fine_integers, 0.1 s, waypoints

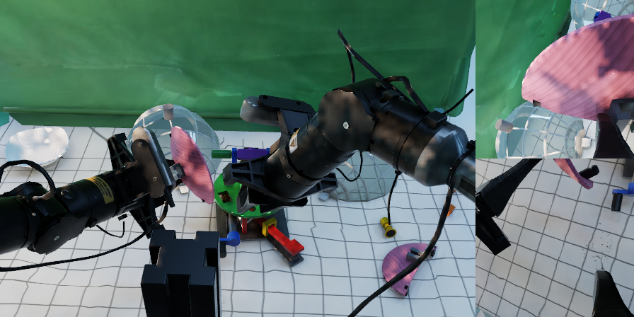R 253 -29 244, 28 45 -85, 32 -88 -35, 26. L 332 96 210, 78 -50 -37, -60 -44 -66, 21. Camera -228 -36 718, 76 5 -64, 6 -100 0
25264,-2899,24354,-26498,-3632,-4930,2577,33174,9624,21027,-19399,15834,-16797,2079

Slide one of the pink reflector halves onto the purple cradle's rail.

24941,-2803,24081,-26553,-3834,-4715,2524,33073,6799,20451,-18633,17227,-18524,1070
